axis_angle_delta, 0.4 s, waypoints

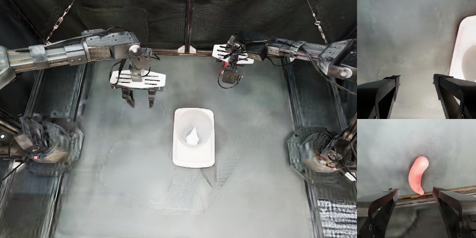R 371 -169 40, 32 -5 -95, 19 98 2, 52. L 110 144 155, -21 0 -98, -2 -100 0, 45. Camera -171 26 769, 36 0 -93, 3 -100 1

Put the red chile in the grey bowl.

right position: 0.0 -0.2 -2.7; rotation: -0.50 0.07 0.87 1.4; gripper: 1.2
left position: 0.0 0.0 0.0; gripper: 4.6
